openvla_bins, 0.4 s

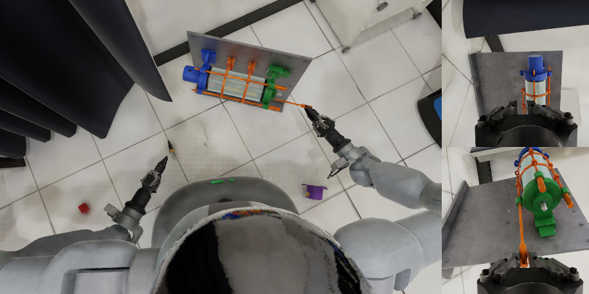R 313 -142 1046, -59 -76 26, 6 -36 -93, 12. L -184 43 955, 44 -81 38, 8 -39 -92, 14. Camera 1268, 0 -18 -98

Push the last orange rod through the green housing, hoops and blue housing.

123 127 128 128 128 128 0 128 128 128 128 128 128 39
